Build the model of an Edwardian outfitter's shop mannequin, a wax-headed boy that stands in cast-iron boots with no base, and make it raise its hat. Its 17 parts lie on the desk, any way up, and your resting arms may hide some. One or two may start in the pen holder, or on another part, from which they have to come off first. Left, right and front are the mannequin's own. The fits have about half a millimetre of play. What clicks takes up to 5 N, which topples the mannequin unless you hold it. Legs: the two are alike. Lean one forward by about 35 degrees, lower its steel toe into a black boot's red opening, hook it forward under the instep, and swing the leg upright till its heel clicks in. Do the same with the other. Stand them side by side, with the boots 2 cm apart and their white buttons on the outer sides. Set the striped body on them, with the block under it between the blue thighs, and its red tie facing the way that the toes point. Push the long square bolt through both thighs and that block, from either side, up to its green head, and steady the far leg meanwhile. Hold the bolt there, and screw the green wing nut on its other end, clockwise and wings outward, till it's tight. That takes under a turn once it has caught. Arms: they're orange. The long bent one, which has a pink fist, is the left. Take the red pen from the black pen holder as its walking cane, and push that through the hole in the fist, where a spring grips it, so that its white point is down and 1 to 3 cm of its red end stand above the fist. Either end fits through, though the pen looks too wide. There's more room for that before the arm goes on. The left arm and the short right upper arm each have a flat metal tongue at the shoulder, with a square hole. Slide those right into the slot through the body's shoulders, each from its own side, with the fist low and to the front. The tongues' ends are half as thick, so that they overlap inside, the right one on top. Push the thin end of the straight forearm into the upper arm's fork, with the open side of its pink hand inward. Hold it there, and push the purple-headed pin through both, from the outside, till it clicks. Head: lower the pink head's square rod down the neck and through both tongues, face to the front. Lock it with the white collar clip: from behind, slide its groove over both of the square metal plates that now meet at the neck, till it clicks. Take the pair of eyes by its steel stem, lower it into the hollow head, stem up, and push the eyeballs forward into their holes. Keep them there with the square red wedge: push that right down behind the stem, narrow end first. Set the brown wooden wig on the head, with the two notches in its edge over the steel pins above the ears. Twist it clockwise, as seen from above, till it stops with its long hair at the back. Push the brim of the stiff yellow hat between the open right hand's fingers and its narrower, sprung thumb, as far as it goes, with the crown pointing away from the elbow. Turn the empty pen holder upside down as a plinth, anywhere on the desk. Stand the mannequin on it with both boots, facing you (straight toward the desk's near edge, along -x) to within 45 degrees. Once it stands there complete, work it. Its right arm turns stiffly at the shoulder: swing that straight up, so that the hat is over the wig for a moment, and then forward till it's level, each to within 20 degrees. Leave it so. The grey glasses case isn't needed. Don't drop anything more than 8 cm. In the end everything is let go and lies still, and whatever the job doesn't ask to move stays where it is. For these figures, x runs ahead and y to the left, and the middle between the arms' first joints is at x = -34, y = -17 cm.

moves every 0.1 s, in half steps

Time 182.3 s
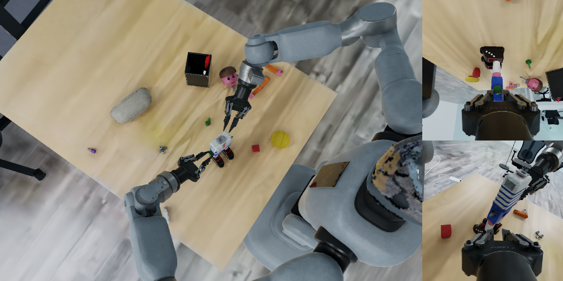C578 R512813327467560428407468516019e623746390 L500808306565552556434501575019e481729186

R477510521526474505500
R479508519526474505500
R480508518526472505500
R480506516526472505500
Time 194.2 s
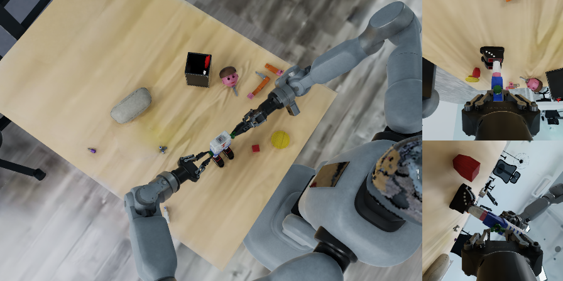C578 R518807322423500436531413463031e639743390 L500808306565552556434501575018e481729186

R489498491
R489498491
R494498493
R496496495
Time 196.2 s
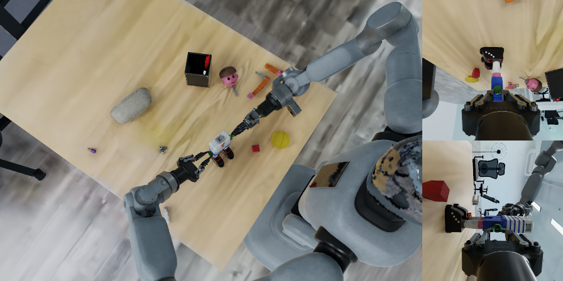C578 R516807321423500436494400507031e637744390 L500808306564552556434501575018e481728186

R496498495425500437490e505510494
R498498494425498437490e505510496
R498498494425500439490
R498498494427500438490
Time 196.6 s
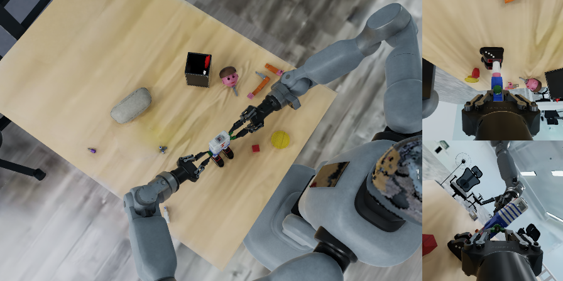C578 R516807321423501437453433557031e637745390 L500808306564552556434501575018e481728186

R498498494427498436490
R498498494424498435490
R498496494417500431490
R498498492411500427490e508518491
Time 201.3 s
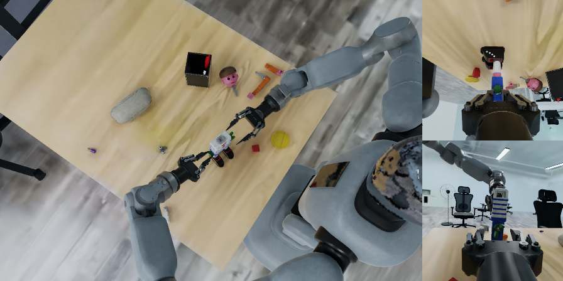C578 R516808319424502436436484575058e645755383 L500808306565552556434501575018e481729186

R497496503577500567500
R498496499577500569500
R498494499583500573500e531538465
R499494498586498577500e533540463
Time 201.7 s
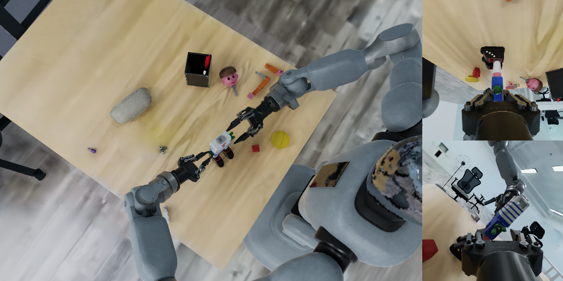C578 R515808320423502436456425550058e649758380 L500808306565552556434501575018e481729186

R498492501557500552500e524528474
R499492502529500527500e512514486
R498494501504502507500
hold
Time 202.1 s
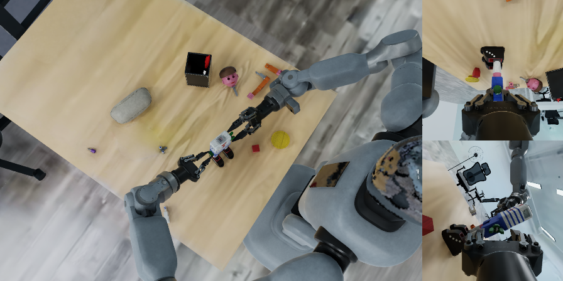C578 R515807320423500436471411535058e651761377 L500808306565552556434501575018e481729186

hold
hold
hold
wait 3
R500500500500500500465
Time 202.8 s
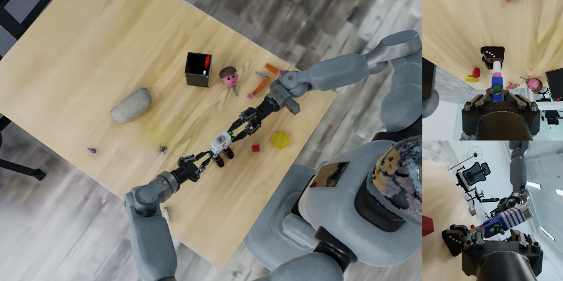C578 R515807320423500436471411535053e651762377 L500808306565552556434501575018e481729186

R500500500500500500465
R500500500500500500475
R500500500500500500492
R500500500500500500492
R500500500500500500492
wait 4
R500500500474500476490
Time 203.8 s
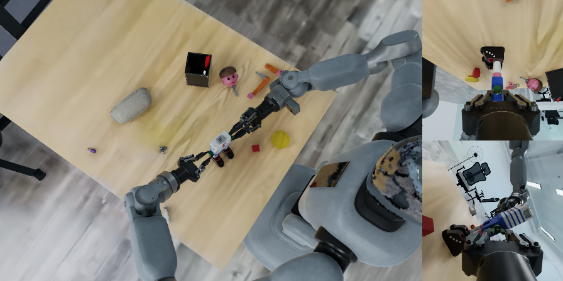C578 R515807320423500437468414539031e651761377 L500808306565552556434501575018e481729186

R500500500447500455490
R502500499439498449490
R502500499439498449490
R502502499469498472490
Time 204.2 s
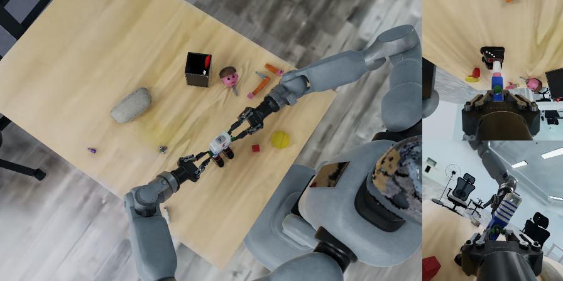C578 R515807319423500436444452567031e649759380 L500808306565552556434501575018e481729186

R502502499494498493490e503502497
Re507506494
hold
hold
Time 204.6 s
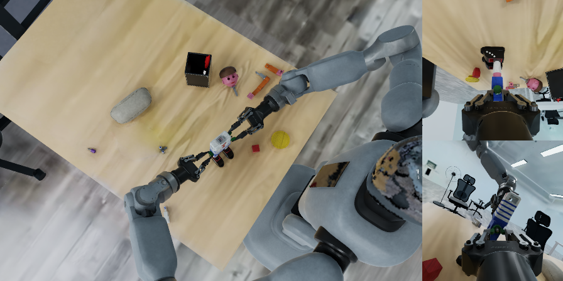C578 R515807319423501436443453568031e648759379 L500808306565552556434501575018e481729186

hold
R500500500466500471490
R500500500432500441490
R502500499421500432490
R502500499419500431490e508510491
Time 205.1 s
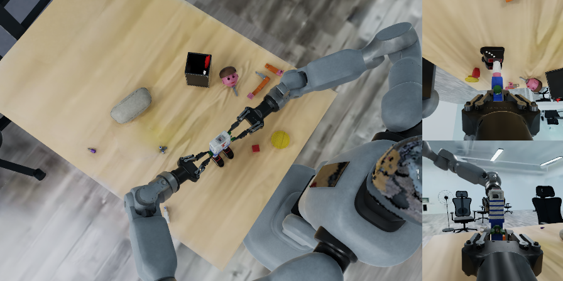C578 R515807319423501436437514576031e647758381 L500808306565552556434501575018e481729186

R502500499421500432490e512518484
R504500499420500434490
R504502499422500434490
R502502499422500434490
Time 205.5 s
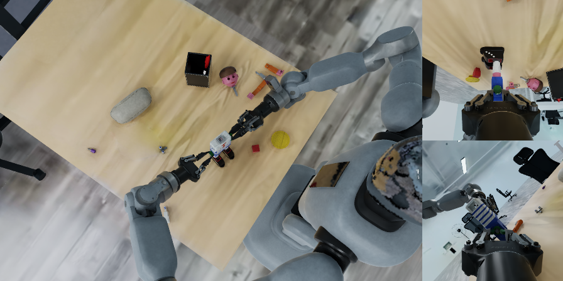C578 R515807319424501436462580547031e649760379 L501808306565552556434501575018e481729186

R502502499455500461490
R503502497491498490490e508508491
R503502497e508508491
R503502497
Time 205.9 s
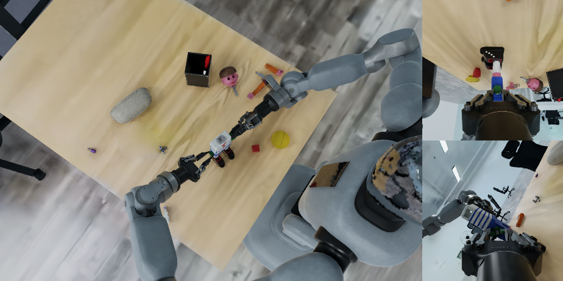C578 R515807319424502435471588537031e649761378 L501808306565552556434501575018e481729186

R503502497
R503502497
R503502497
R503502497
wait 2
R501500498500500500515 L500500500500500500522
R501500498500500500515 L500500500500500500522
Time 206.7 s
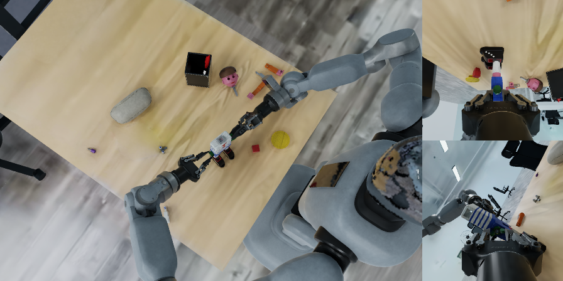C578 R515807319424502435471588537037e650761378 L500808306565552556434501575027e481729186

R500500500500500500512 L500500500500500500519
R497500505 L502500499500500500506
R497500505
R497500505
R497500505
R511500516 L490488488
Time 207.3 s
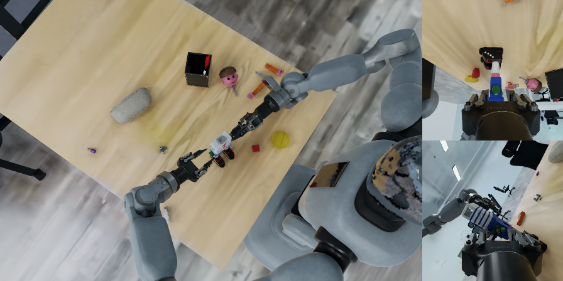C578 R516807318424501435470588536044e650761378 L500808306565552556434501575039e481728186

R525500528 L477478478
R543498537 L462464505498498499500
R554494540 L456458534
R560490540 L456454547496496499500
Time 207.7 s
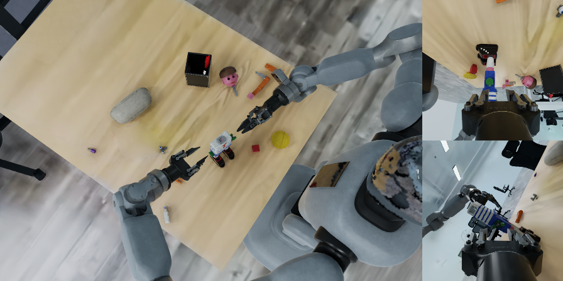C578 R525806325424502435470588536044e656755379 L493801308565552556433504574039e480727188

R534492523 L471476528
R534480509e530474497 L488484537
R547462496 L499488552496498499500
R560458497 L500482569494496500500
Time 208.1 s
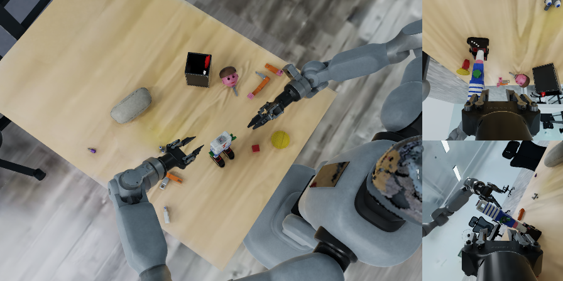C578 R534802327424502435471588537044e663747379 L491797317563554555431506572039e477726194

R541470496 L495486547
R537484512502502499500 L509500545496498501500
R544492528504504501500 L522510554492498502500
R551498537506506498500 L539510566492500502500e494518550
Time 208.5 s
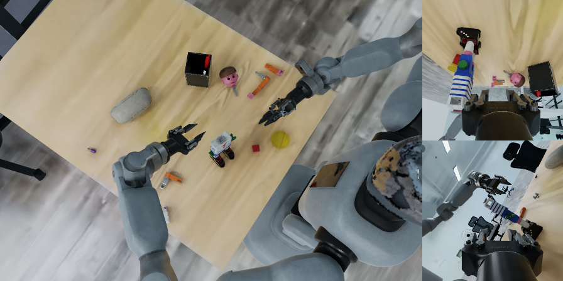C578 R543799330423503436471588539044e668737380 L493798328561557555430508570039e476726203

R534500523 L527506542e497516530
R534506529506502498500 L532510538496498501500
R542510544508504500500 L537520545490496503500
R551518558511506497500 L556520554490500503500
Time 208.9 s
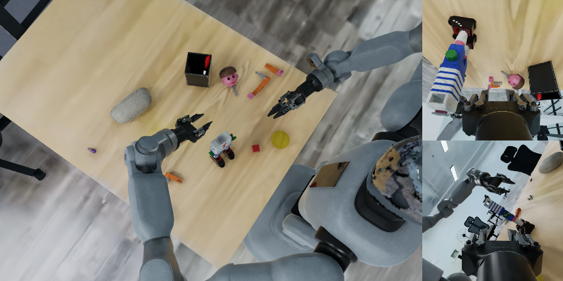C578 R551799337422506438473586544044e671730380 L499801337559561553428510568039e475728210

R534516538507504496500 L538512537494502502500
R535512540508504498500 L536516531493500504500
R543508546508506500500 L541524540492498507500
R553514557511506497500 L558524545492502507500
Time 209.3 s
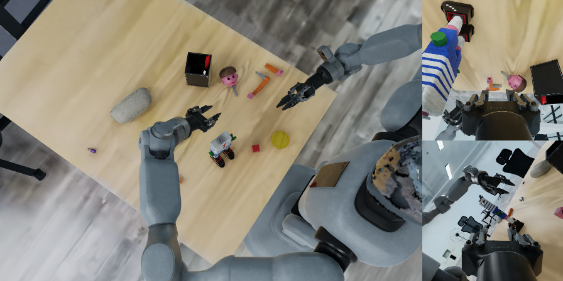C578 R559801345420511441475583549044e673722380 L506805345556566551426511567039e475729218

R536512537507504496500 L540516530493502504500
R535508542508504498500 L539520526492500507500
R544504547510504499500 L546526534490498509500
R551508560511506497500 L566528539490502509500e509516558
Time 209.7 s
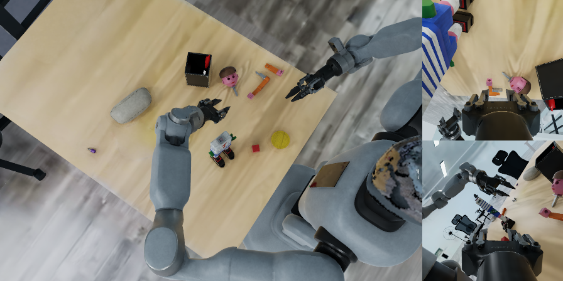C578 R568802354419515444477580555044e674716380 L514809352551572547425511565039e475730227

R535506540508504498500 L543520525493502506500
R532506543508504498500 L542520523492502509500
R537502554510504499500 L546528528489500514500
R545504568514504498500 L567530534489502514500
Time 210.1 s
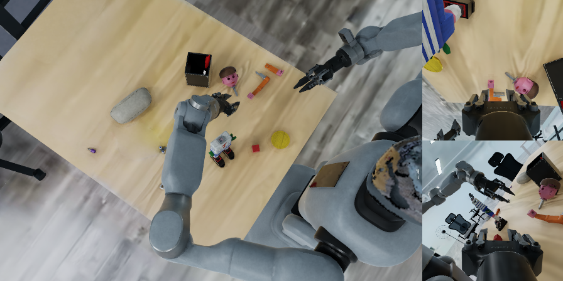C578 R575803363417519447479577560044e674711379 L523815358545579542424509564039e477732237

R531502547510502497500 L546522520492502509500
R525504549510504497500 L540528515492502509500e511486549
R528502558512504498500 L539542519491502513500e516484560
R535504573516504499500 L553546522490504516500
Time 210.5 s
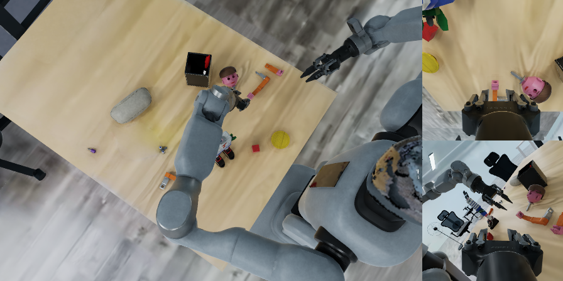C578 R581803374417524450481572566044e674708379 L532821363539584537424507565039e480730248

R524502551512502498500 L533530513493502511500
R522500552512502498500e493486504 L514512504
R525496561515502500500 L498504501e499474511
R531498574518504499500 Le499468511
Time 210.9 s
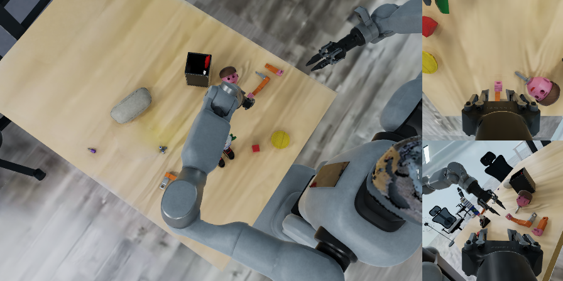C578 R586803385416529453482566573044e673706379 L535824363537586535424506565039e482729253

R521498550512502498500
R519494551514502498500
R521488563519502501500
R525484576523502499500 Le500478508
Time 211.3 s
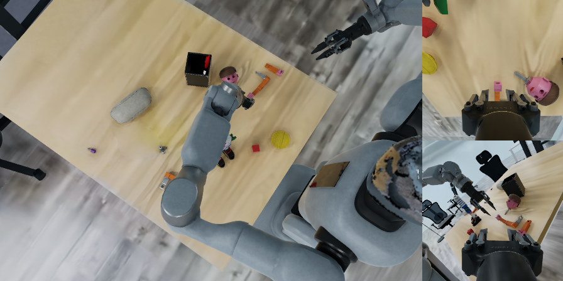C578 R591802396416534458484558580044e673704379 L535824363537586534424506565039e482727254

R516490554515502500500 Le501474510
R512484553516500499500
R512478561523498499500
R512470576527500500500
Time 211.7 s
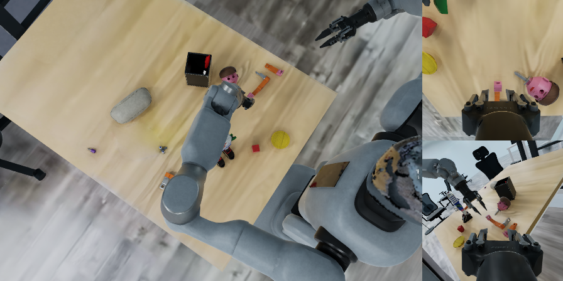C578 R594799407417541462484547587044e673702379 L535824363536587534425506565039e482724255

R507480552516500499500
R498476549518500499500 Le502480508
R490466557525498499500 Le500476508
R489460562527496500500 L496502499
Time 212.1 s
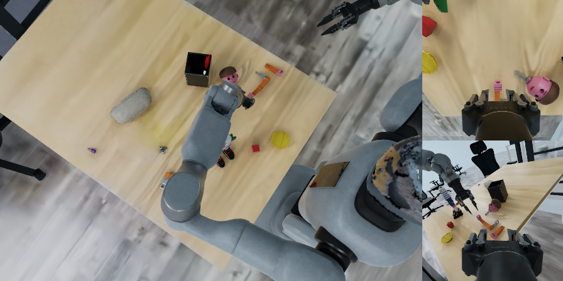C578 R595794417418547467483534592044e673699378 L535824364537586535425506565039e482721256

R476458557529496500500
R461458551530496497500
R458456542527494498500
R447462524521492500500
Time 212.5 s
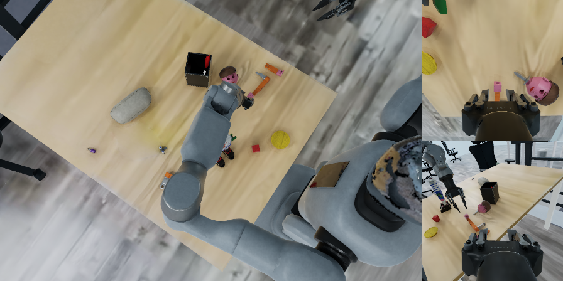C578 R589788427420555474480517597044e673695377 L535824364536586535425506565039e483721257

R436468515522492497500 Le501486504
R424464512522490497500e492488502 Le502484506
R451472504515492500500
R451482496510494499500
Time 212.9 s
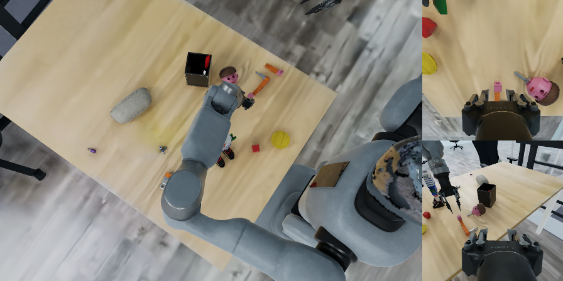C578 R577783429423560477475505597044e672694378 L535824363537586534425506565039e483719257

R441492493513492496500
R421480488516490497500
R445486490510494499500
R444490481508492500500
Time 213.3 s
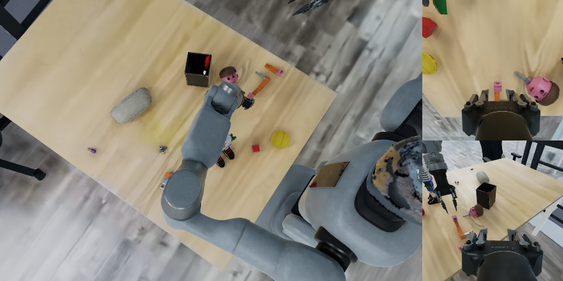C578 R566781427427565479470497595044e672696379 L535824363537586534425506565039e483719257

R439500477509492495500
R424494469508490498500
R446494479504492501500e499548511
R449498476504494501500e487522512 Le501488504
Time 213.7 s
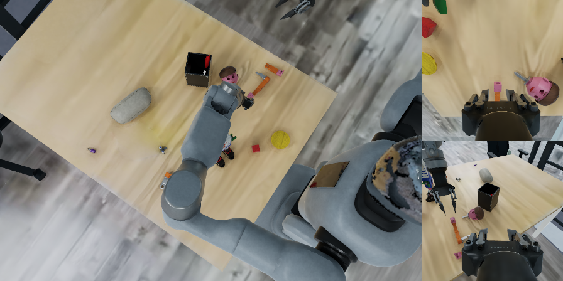C578 R555781423429568479465493593044e670702381 L535824364537586534425506565039e483719257

R443504469505492496500 Le501488504
R433504459507488496500
R455506474505492496500
R459512468503494495500
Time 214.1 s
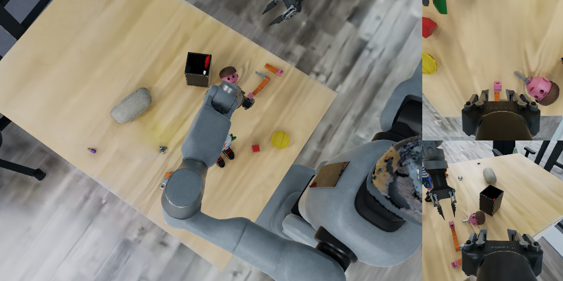C578 R544782417432570478460490591044e661696385 L535824364537586534425506565039e483718258

R450512465505492494500
R438510454505488494500
R457508469503492497500
R460512466503494495500e466490510
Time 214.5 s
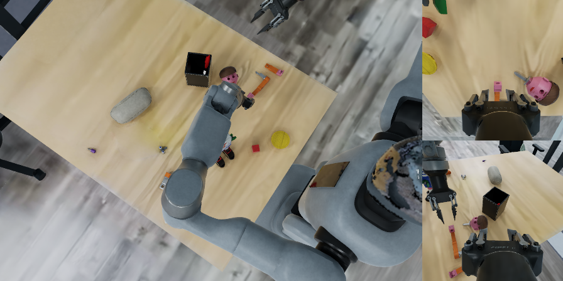C578 R535785411436573476455489589044e651690387 L535824364537586534425506565039e483718258

R452514458501494496500
R442514446501490498500
R462510463501492498500
R465512460501494496500
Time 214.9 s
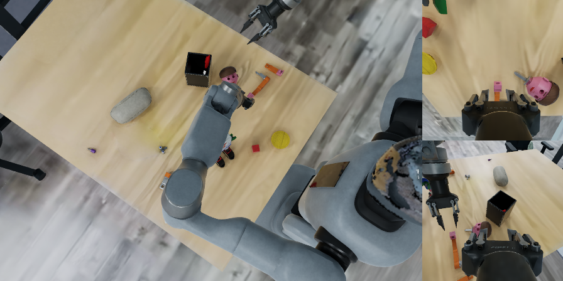C578 R526787403440575474451490586044e643687389 L535824364537586534425506565039e483718258

R455516455501494496500
R449518442501490496500
R468512462499494498500
R469514461499494496500
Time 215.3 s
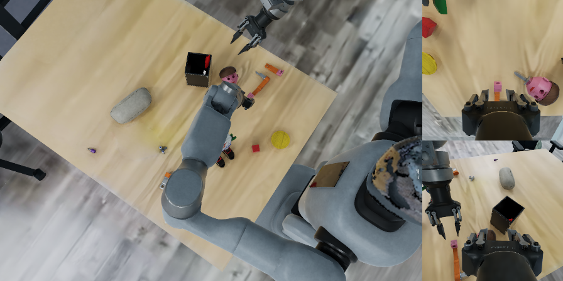C578 R519791394443577471446491584044e633685390 L535824364537586534425506565039e483718258

R461518453499494496500
R451518442499492496500
R469514459499494498500
R472516456499494498500e468510505
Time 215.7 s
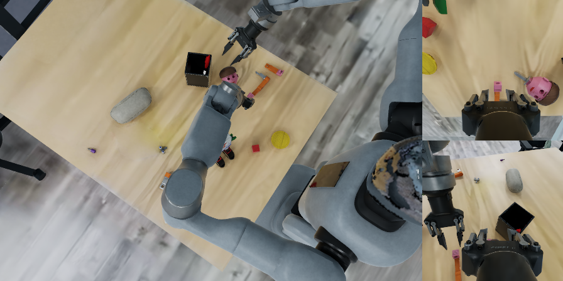C578 R512794385446578469443493582044e624684391 L535824364537586534425506565039e483718258

R465518448497494497500e459512504
R458520435496490495500
R471512459499494498500
R471512461499496498500
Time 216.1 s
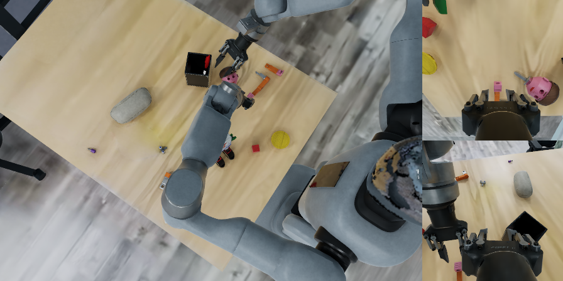C578 R505798375450579465439496579044e615686391 L535824364537586534425506565039e483718258

R470518449497494497500
R468518441497492497500
R475514459
R471510486498498501500e473518502
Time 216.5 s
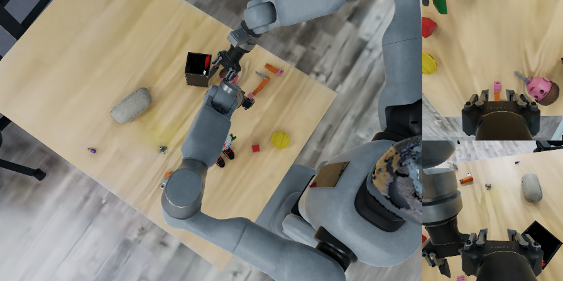C578 R500801366453580462436499577044e608687390 L535824364537586534425506565039e483718258

R467508502e473520502
R468506512
R473504508
R479504506
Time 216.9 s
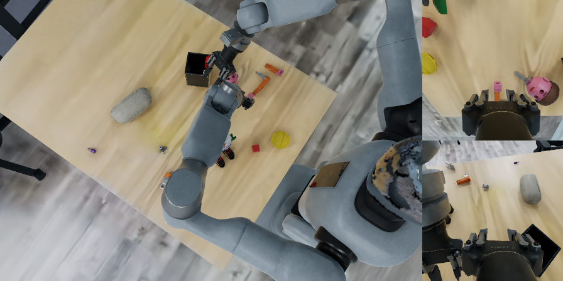C578 R496803367453580462436499577044e603690390 L535824364537586534425506565039e483718258

R481502506
R483500505
R482500503500500500500
R484500503
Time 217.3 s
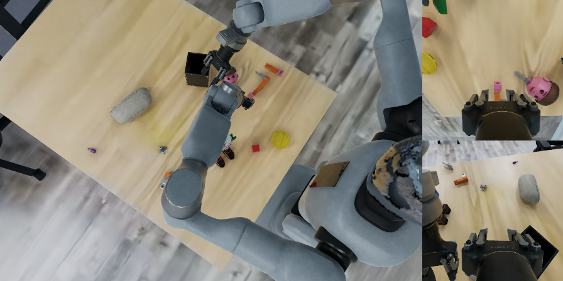C578 R493804368453580462436499576044e600691390 L535824364537586534425506565039e483718258

R484500503
R490500503
R494498500
R496496499
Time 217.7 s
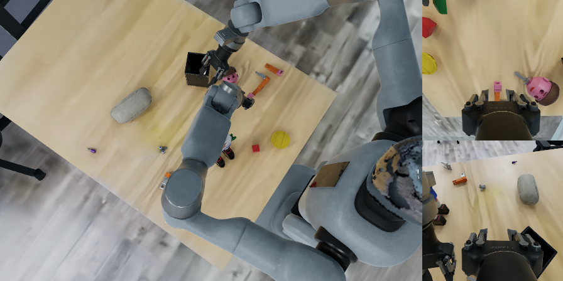C578 R492804369453580462436499577044e599691390 L535824364537586534425506565039e483718258

R496496499
R496496499
R496496499
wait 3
L506514507
L512526511
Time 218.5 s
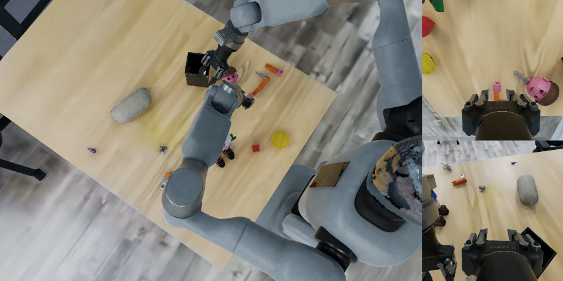C578 R491804369453580462436499577044e599691390 L536825364536586535425506565039e483719259

L514530511
L509524510502500499500
L504514507
L505512503
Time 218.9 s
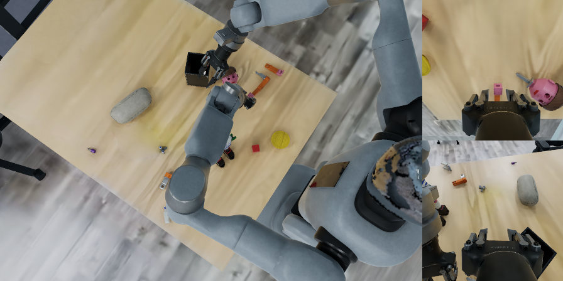C578 R491804369453580462436499577044e599691390 L537830366537586535424505565039e485722261

L506510505
L506514505
L506514505
L506512505
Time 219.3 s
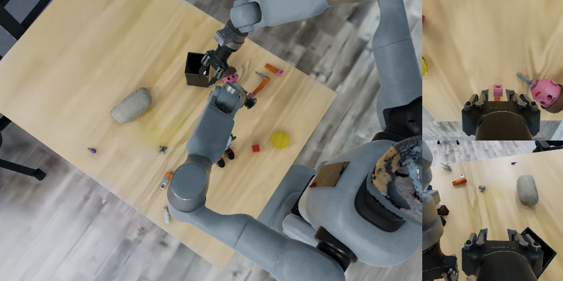C578 R491804369453580462436499577044e599691390 L538832367537586535425505565039e486724262

L506512505
L503508503e502518499
L502504501e501516496
hold
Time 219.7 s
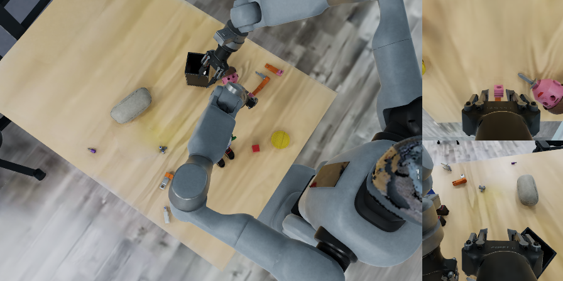C578 R491804369453580462436499577044e599691390 L539833368537586535425505566039e486726262

hold
hold
L498500499500500500461
L498500499500500500461
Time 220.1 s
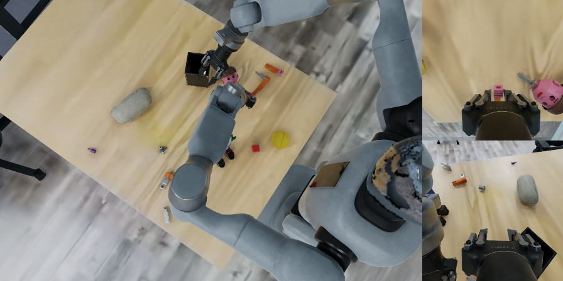C578 R491804369453580462436499577044e599691390 L539833368537586535425505566024e486726262

L500500500500500500473
L502500499500500500482
L502500499500500500482
L502500499500500500482
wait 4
R500500500500498500493 L502482499
R500500500500498500493 L502464499
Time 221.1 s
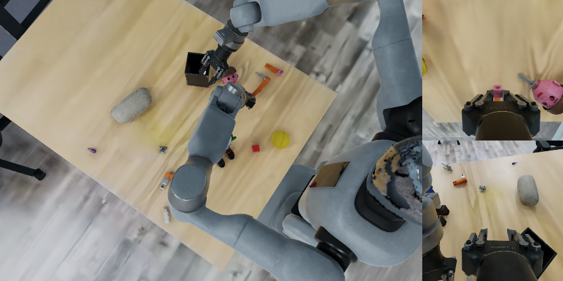C578 R491804368453579461435499576041e599691390 L539832367536586535425505565020e485725261

R501502502500500500492 L491442492
R500502500500500500495 L482434482
L478432475
L493456485
